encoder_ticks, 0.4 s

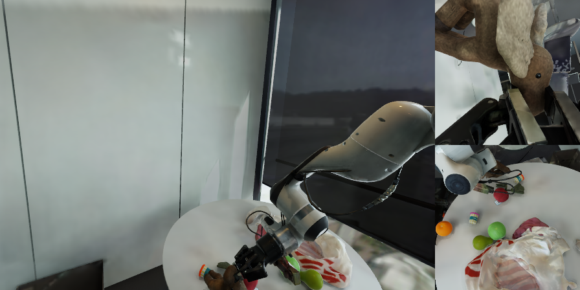R joints -2 10 18 -143 88 122 -133, 414 313 181, -2 89 -45, -96 10 25, 30. Camera 2 529 639, 94 -32 -14, -32 -95 7
2026,2156,2249,426,3047,3438,538,30

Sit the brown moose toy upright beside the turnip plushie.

2034,2178,2245,448,3044,3461,538,0
